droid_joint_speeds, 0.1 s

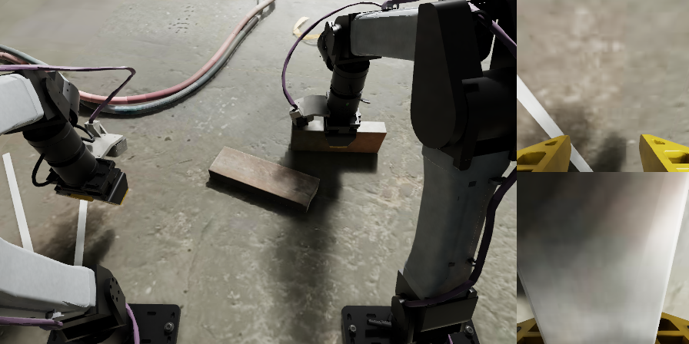R joints 12 117 86 -59 2 -76, 373 -158 37, 1 -3 -100, 100 -4 1, 30. L joints 16 82 50 -58 0 25, 211 293 56, -2 0 -100, -16 -99 0, 45. Camera -80 -11 562, 57 3 -82, 1 -100 -2

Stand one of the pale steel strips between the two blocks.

[0.12, 0.02, 0.00, -0.01, 0.03, 0.34, 1.00, 0.50, 0.12, 0.08, 0.04, -0.01, -0.20, 0.59]
